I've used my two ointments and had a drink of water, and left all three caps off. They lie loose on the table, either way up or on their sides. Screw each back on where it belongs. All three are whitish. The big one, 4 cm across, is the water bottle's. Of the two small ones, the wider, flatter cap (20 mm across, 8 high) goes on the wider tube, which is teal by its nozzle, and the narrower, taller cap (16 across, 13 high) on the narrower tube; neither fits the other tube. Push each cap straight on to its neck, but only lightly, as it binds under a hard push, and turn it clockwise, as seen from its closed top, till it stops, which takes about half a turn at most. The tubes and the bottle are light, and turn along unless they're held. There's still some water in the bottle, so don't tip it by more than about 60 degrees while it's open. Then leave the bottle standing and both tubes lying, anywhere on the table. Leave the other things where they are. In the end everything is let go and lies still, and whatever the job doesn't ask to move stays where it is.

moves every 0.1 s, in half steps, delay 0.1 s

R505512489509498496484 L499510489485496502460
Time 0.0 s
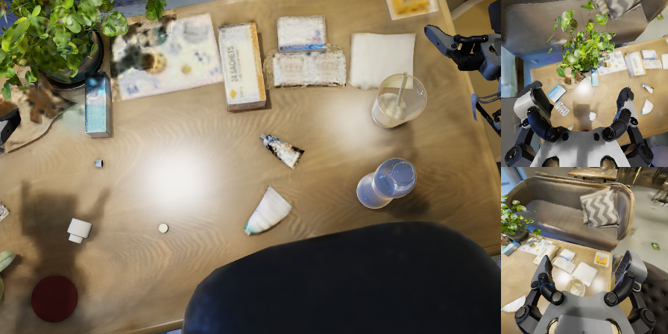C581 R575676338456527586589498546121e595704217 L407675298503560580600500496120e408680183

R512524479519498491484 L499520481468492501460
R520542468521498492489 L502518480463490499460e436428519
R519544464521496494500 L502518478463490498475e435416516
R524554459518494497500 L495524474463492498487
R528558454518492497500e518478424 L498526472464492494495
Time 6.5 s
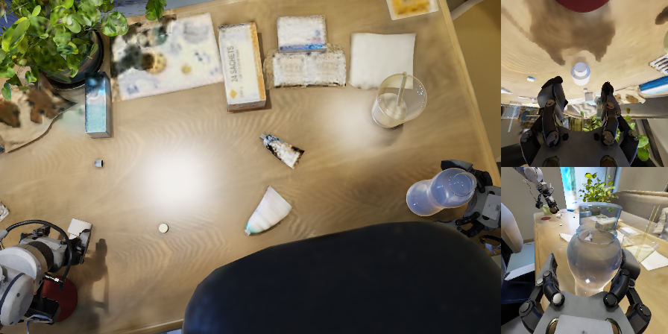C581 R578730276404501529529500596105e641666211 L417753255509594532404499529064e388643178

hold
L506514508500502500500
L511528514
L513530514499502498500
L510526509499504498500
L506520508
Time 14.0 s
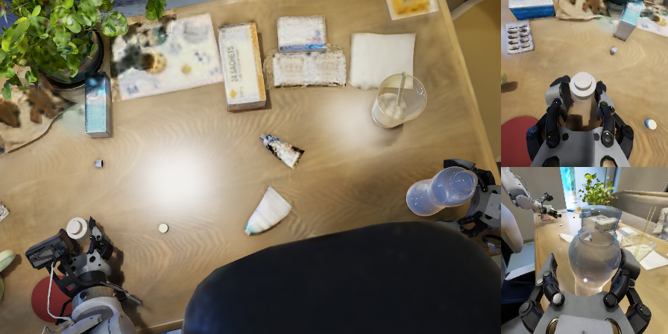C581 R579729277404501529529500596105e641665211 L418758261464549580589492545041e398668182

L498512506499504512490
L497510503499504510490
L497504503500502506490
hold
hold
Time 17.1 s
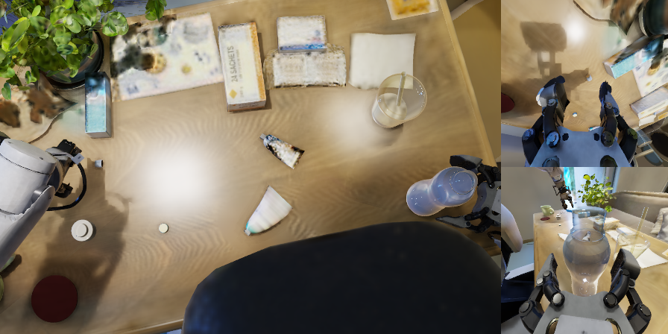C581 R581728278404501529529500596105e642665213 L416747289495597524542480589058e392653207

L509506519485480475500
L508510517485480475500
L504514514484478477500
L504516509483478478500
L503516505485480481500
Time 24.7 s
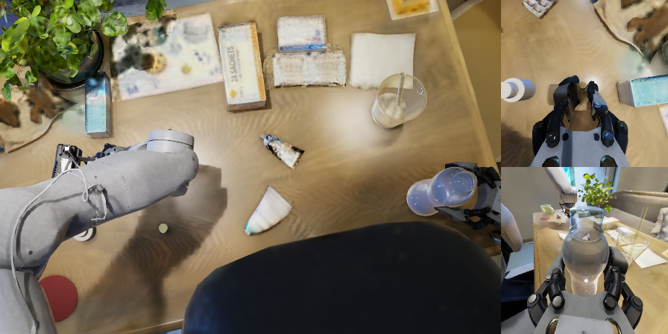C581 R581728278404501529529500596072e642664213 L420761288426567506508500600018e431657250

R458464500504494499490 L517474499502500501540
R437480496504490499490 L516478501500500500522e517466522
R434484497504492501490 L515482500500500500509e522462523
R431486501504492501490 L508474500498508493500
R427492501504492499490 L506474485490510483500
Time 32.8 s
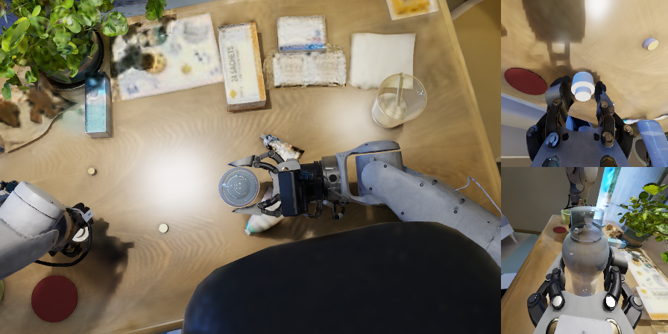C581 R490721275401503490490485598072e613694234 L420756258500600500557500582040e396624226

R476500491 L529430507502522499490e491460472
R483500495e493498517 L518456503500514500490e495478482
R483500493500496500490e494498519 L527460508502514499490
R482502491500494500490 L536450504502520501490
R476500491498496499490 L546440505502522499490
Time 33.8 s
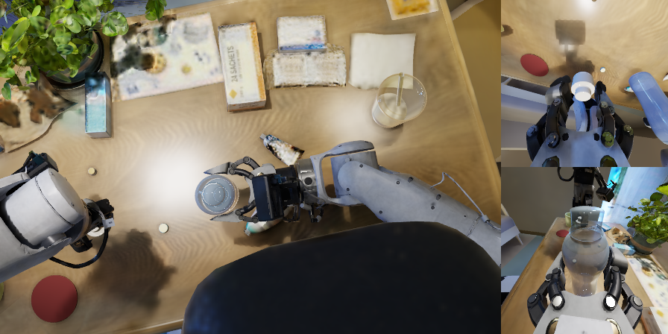C581 R481721272401503485485487598072e607697238 L436730261501600502581498559040e399607223

R483500493500496500490e494496519 L528462504502516501490
R482502491 L536452504501520502490
R476500489498496499490 L546440507502524501490e536446506
R482500491 L529460507502516501490e531454507
R483498493500496500490 L526460505502514501490
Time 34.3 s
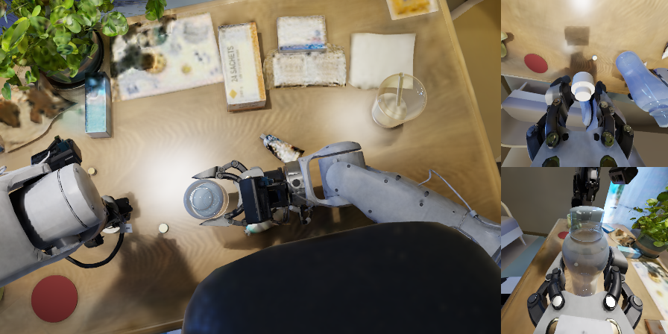C581 R476721270402502482482488598072e604697241 L445718262501600503589498545040e405596224

R479500492 L537450502502520501490
R474500490500496500490 L545440509504524501490
R481500492e489498518 L529460507502516501490e534460499
R483500493498496499490e490496520 L529462508502516501490e534460497
R482502491 L534452506501520502490
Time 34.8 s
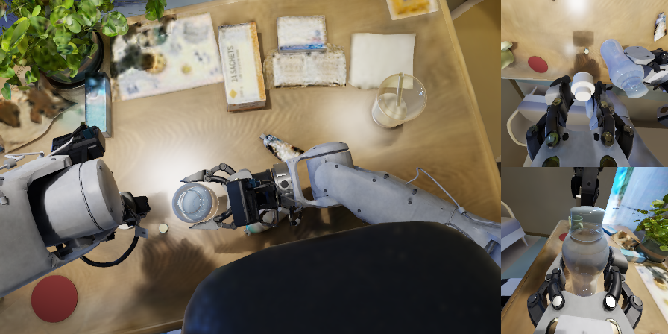C581 R472721268402502480480489597072e600698242 L453707263501600503595498530040e411587223

R478502489498496499490 L543442509504524501490
R482498491 L529460507504516499490
R483498495500496500490 L529470507502514499490
R481500492 L532474503500514500490e533476501
R479500492500496500490 L533474510502514501490e535474502
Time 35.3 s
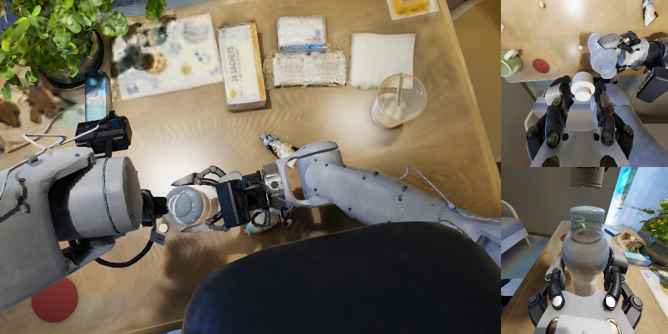C581 R468722266403502477477490597072e597698244 L462697264502600504599498516040e417580222

R484500491e489496516 L525478507502512501490
R487498494e493496517 L519484506502508501490
R489500495500496500490 L509500505502506501490
R489502495 L503510503502506501490
R487500494 L502514501
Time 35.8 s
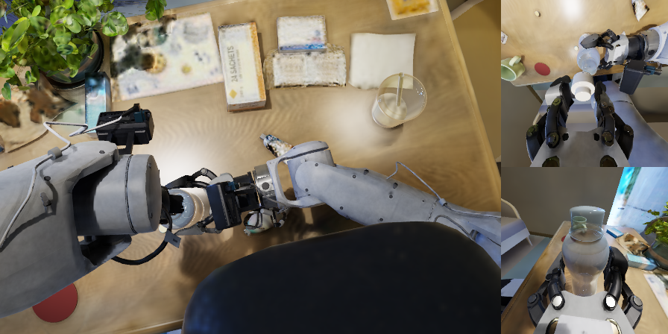C581 R465722265403502475475490596072e595698247 L467694265502600505600498507040e422577223

R487498494 L502514499500504500490
R487498494498498499490 L502516499
R487498494 L500516500500504500490
R489500495 L500512500
R493500496e495496511 L500506500
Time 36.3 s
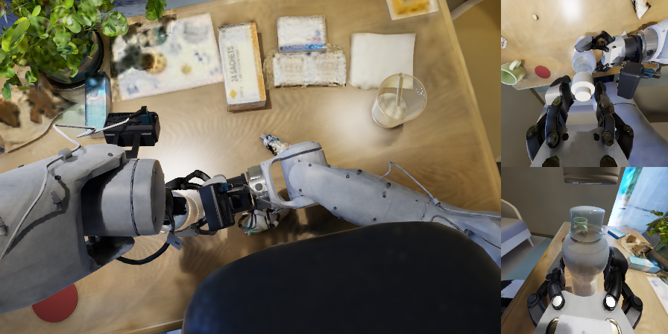C581 R462722264403502474474491596072e593698247 L467697265502600506600498504040e423578225

R497498497e499494512
hold
hold
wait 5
L501510498499502502490
L502520494
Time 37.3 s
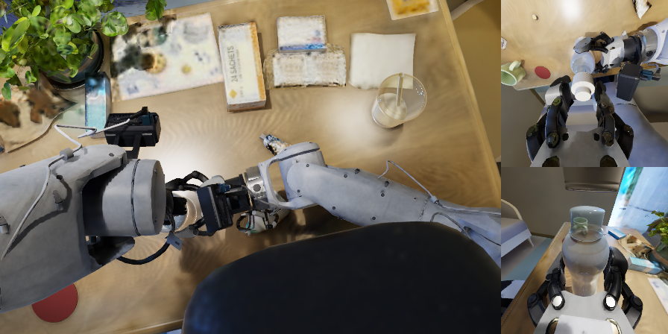C581 R462722264403502474474491596072e592697249 L467698265502600506600498503040e423579226

L502522494
L501520496
L501512498
L502510499
L502510499
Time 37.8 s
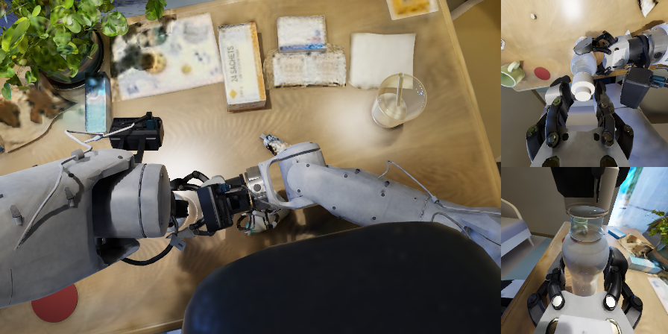C581 R462722264403502474474491596072e593697249 L467702265501600505600499503040e424581229

L502510499
L504510501
L504512501
L504512501
L502506499
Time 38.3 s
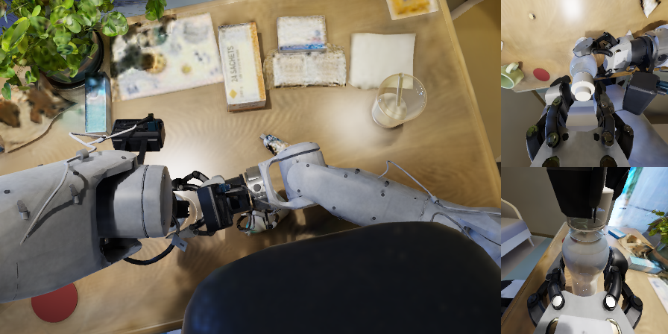C581 R462722264403503474474491596072e592697249 L467705265500600505600499503040e424582231

R498496499 L502502499
R498494499
R498494499
R498496499
R498496499
R498496499
R498496499
R498496499
R498496499
R498496499
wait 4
L502502499500530500490
L502502499499558502490
L502500499499566502490
L501500498499566502490e508496500
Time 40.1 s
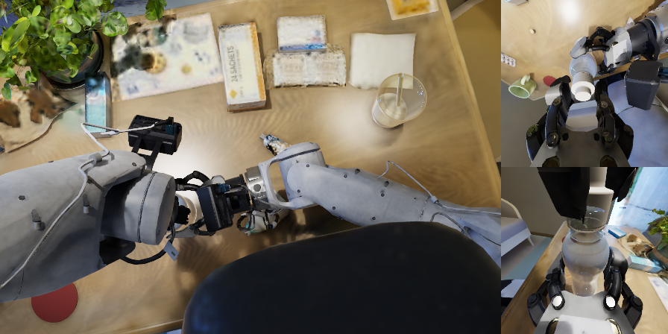C581 R462723264403503474474491596072e592697249 L468705265501600505597500476040e426581232

L501500498501568502490e502500501
L502502499501566502490
L502502501499566502490
L502500501499568502490
L500500500501568502490e496504501
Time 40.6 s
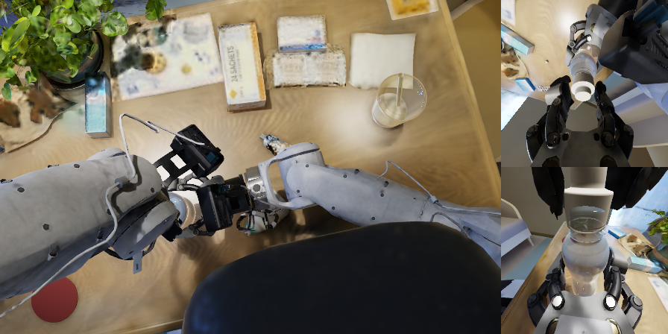C581 R462722264403503474474491596072e592697249 L468705265502600504564502423040e429579231

L500502500501566502490e489508501
L502502499501564502490
R502504501 L502500501501566502490
R502506501 L502500501499566502490
R503508503 L501500502499566502490e477514501
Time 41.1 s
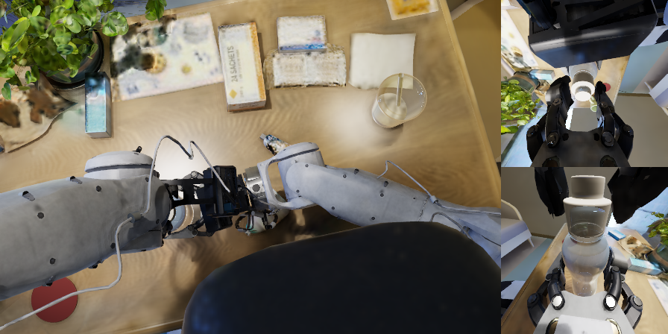C581 R461721264403501474474491596072e592697249 L469705264501600504505504400040e428580231

R503508503 L501500502501566502490e468520501
R504508501 L502500501501564502490
R502508501 L502500501502536501490
R502508501 L502500501500508500490
R502508501
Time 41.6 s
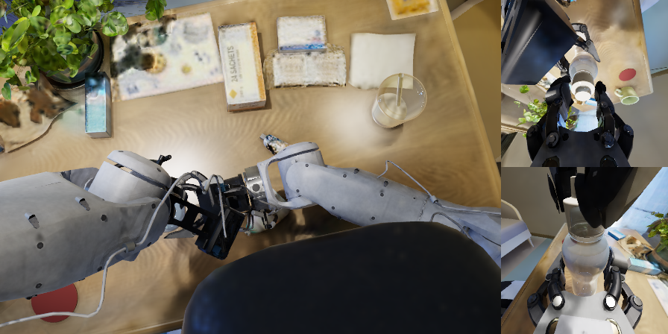C581 R461721264403502474474491596072e592697249 L469705264501600504459504409040e424582232

R502506501
R502506501
R502506501
R502506501
R502506501
R502504501
R502504501
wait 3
L499500502500528500505
L499500502501556502500
L500500500501564502500
L500502500499566502500
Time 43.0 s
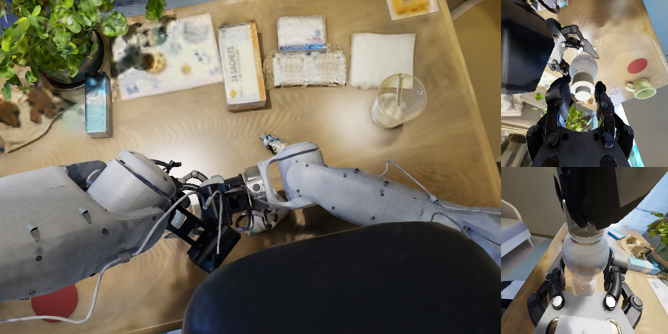C581 R461721264403502474474491596072e592697249 L469706264501600504436503424041e422584232

L500502500499564502500
L500502500499564502500
L500500500501564502500
L500500500501564502500e527476500
L500500500499566502500e538468499
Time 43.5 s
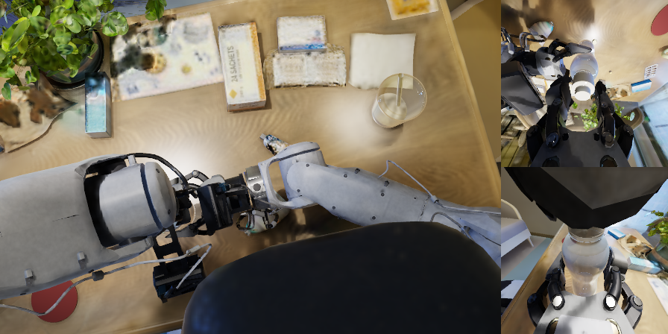C581 R462722264403502474474491596072e592697249 L469706263501600504403502475041e419587232

R497496497 L496498501501566504500
R497496497 L495500503503564505500
R497494497 L496500501501566504500
R496494499 L496500499501566504500
R498494499 L496500499501564504500
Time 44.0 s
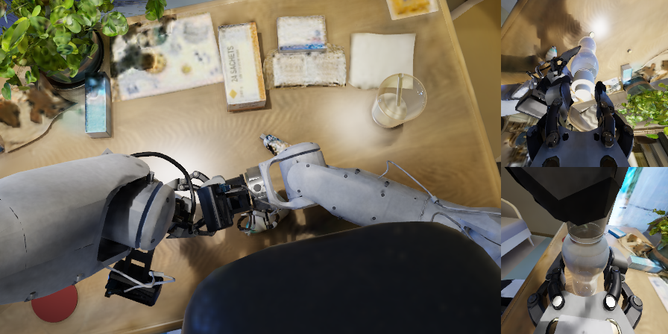C581 R462723264403503474474491596072e593697249 L469706263501600504407499537040e427581232

R498494501 L494500498500564506500
R499494502 L494502498500564506500
R499494502 L492502498499536504500e502498501
R499496502 L492502498499508502500e494504500
R499496502 L492502498
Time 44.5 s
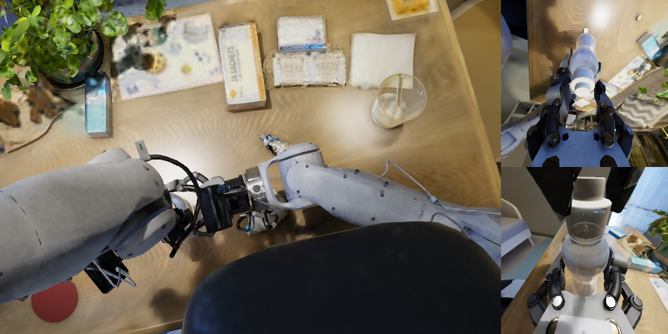C581 R462722263404503474474491596072e592697248 L469706263501600505434497575039e431578231

R499496502 L492504498
L492504498
L492504498
L492504498
L492504498
L492502498
L492502498
L492504498
L492504498
L492504498
L492486498499498502516
L493468496499498502516
R502508501 L495458496499500502511
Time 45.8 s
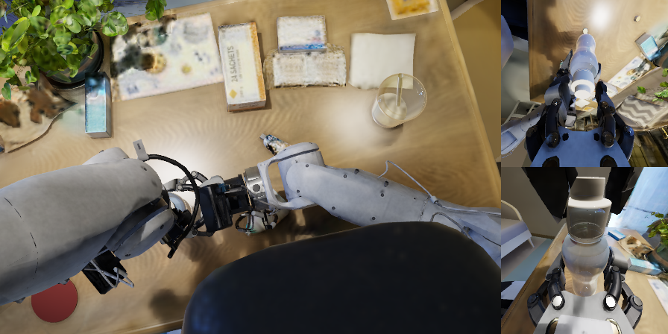C581 R461720264403501474474491596072e592697249 L468704263500600504434497575048e430577230

R504518499 L498456499
R506514529499506498490 L496474499500490500500
R506508558497512497490 L494492498501478498500
R506498579496516499490 L491500495498474499500
R503496555498510499490 L493500496500484500500
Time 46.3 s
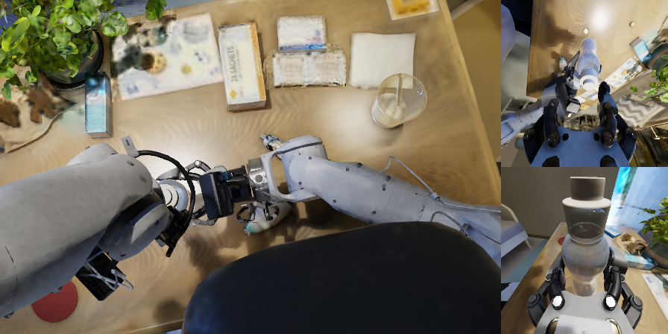C581 R462721271402502479479493598072e592697249 L468697262500600504427497568054e428575225

R503500553498512499490 L492512498500484500500
R504498564496514499490 L491524495498478499500
R506496579496518499490 L490532493498476499500
R503496555498512499490 L493522496498484499500
R503500553498512499490 L493522494498484499500
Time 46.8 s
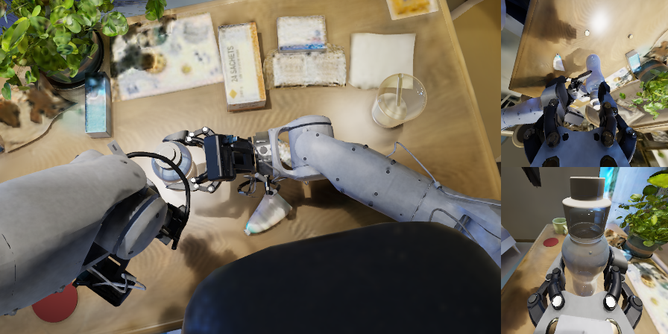C581 R463720287400501491490496599072e591696251 L467701262500600504416498555054e427577227

R504502564498514501490 L490528497498476499500
R507500577498516501490 L489532495498476501500
R503500553498512499490 L493522496498484501500
R503510540498510499490 L493522494498482499500
R503520534498508499490 L493526496500478500500
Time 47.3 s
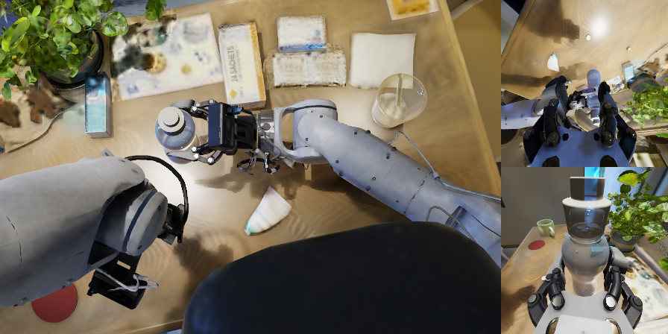C581 R464721300400501501501498600072e588696253 L466707262500600503408499540054e426580231

R504522537498510499490 L492526493498480499500
R502516530498508501490 L493520494498486499500
R501510517 L494514498498490499500
R500510508 L494514498498488501500
R499510504500502500490 L492516498499486502500
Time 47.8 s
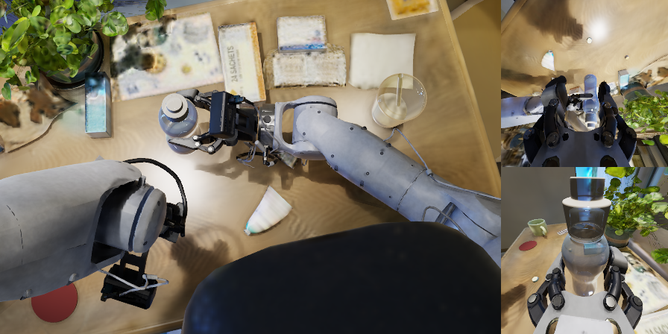C581 R465725306400501507507500600072e585696254 L465711261500600503404500527054e424584233

R499512502 L495516496500488500500
R500514500 L495516494498490499500
R501514498 L495514494498490499500
R499512498 L494514498500488500500
R498510499 L494514498500488500500
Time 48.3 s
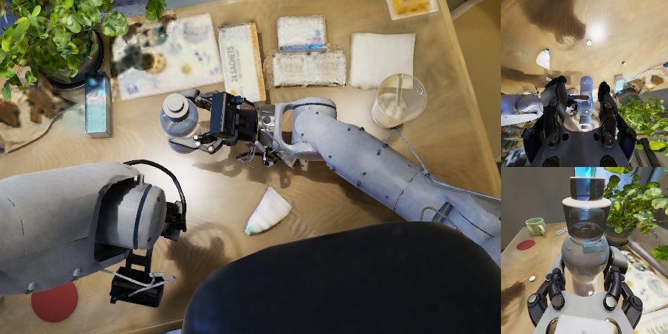C581 R465727307400500508508500600072e584696254 L465714261500600503401500517054e423587235

R500508500 L495508496498494499500
L497504497
L496502499
L497502497
L497502497
L497502497
L497502497
hold
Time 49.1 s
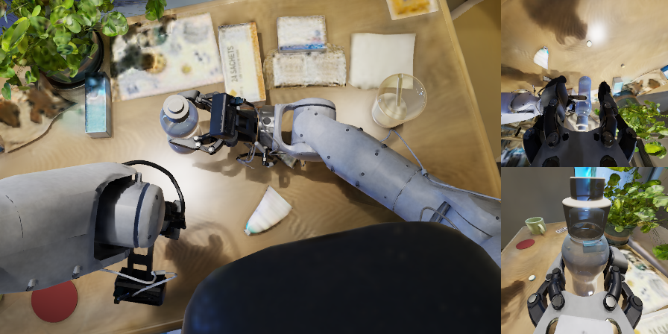C581 R465728307400500508508500600072e583696254 L464716261501600502401500513054e422588236

hold
hold
R500500500500502500535
R500500500500502500535
R501502498501500498526
R502504501501500498508
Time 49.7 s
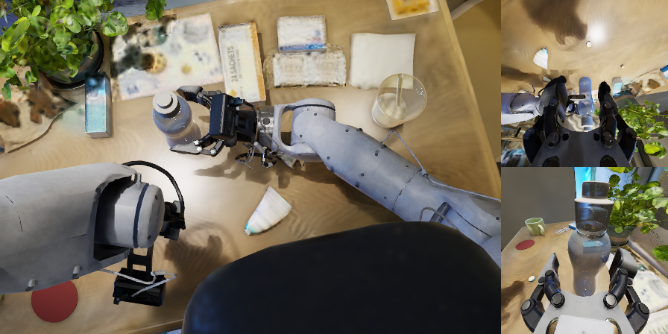C581 R464728307400500508508500600102e583696254 L464716261500600502401500513054e422588236

hold
hold
hold
hold
hold
hold
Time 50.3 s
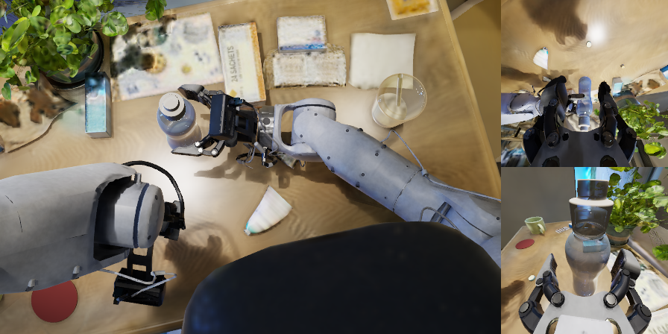C581 R465728307400501508508500600106e583696254 L464716261500600502401500513054e422588236

hold
hold
hold
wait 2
R526500497 L498512499500488500486
R554500495 L494524498500478500486
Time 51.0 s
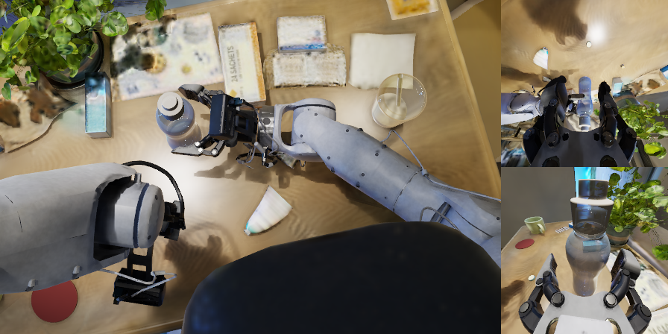C581 R465728307400501508508499600106e585696254 L464716261500600502401500511052e422589236

R568502495 L496530499500476500491
R564500494 L498530499498476499500
R548500493494496486500 L498530499499474498500
R533502495490490470500 L498530501501474498500
R524490495493488469500 L496532499500474500500
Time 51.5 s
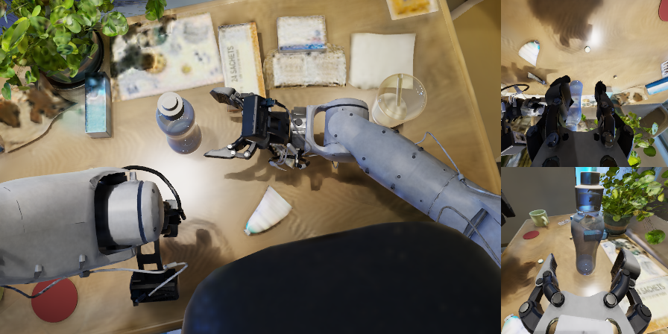C581 R479730305401510506506502600106e597694252 L463724260500600501401500489041e418596239

R524488497493488469500 L498532499500474500500
R523488492491486466500 L498530499499474498500
R523484492491486466500 L498530501499474498500
R522482490489486468500 L496530501500474500500e502522513
R521484485488484469500 L496530501500476500500e506520514
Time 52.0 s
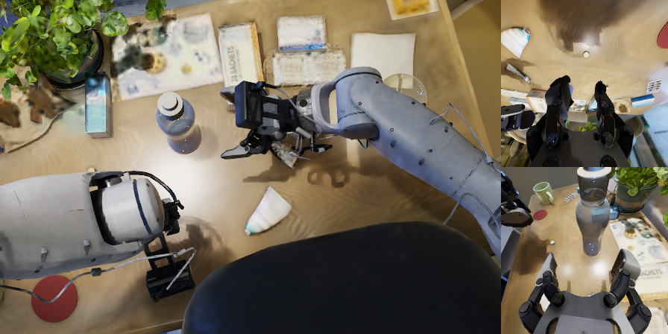C581 R486729303409540492497512599106e603688258 L462731260500600500406500465041e415605242

R519484485488484469500 L494532500500476500500
R521484485486486469500 L494532500500474500500
R520482483484486468500 L496532499500474500500
R522482483484486468500e485458546 L498530501500474500500
R520480483482486470500 L498530501500474500500
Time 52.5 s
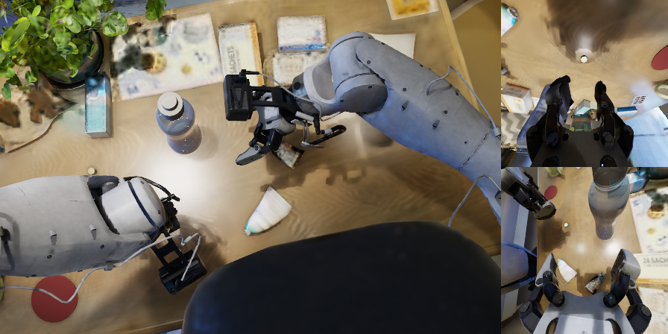C581 R492727298426562473490529595106e602680267 L460739260500600500417500444041e414612244

R520482481481488472500 L499530502500474500500
R520480481479490473500 L499532502501474498500
R521480477477490472500 L499532502501474498500
R523478478475494472500 L498530501500474500500
R524478476474496474500e482456532 L499530502500474500500
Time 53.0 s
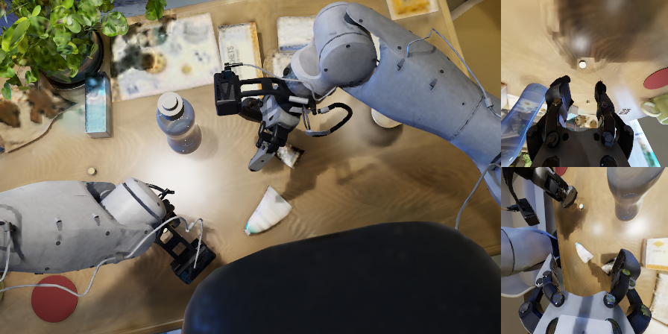C581 R499723292447571453492551586106e597672275 L459747259500600499432500426041e413620245

R526478474472500475500e492454529 L501532502500474500500
R532478476472502475500 L501532502500474500500
R533476472471508477500 L501518504500486500500
R532476470473514479500 L501506504
R534478468475518480500e537468501 L503500505
